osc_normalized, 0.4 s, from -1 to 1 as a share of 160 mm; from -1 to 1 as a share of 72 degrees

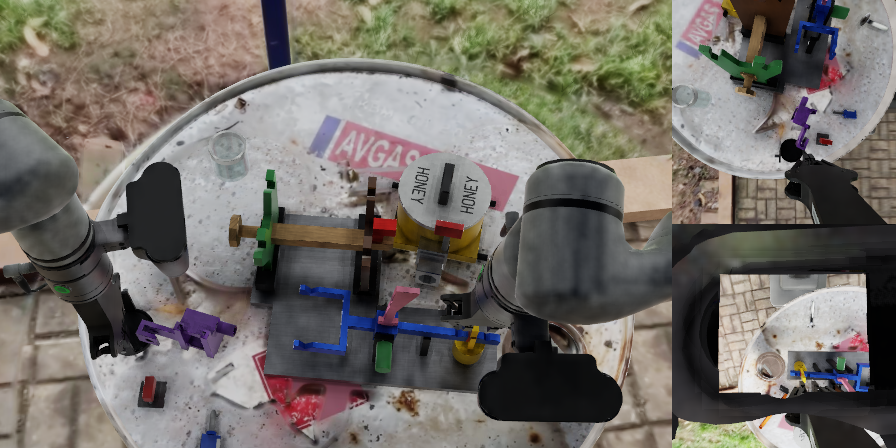R 341 -96 117, 25 0 -97, 1 100 1, 17. L 336 269 51, 0 0 -100, -99 -15 0, 3. Camera 12 29 846, 51 2 -86, 4 -100 0

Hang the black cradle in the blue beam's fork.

[0.000, 0.000, 0.124, -0.004, 0.003, 0.001, 0.46, 0.002, -0.020, 0.193, -0.001, 0.005, -0.008, 1.00]
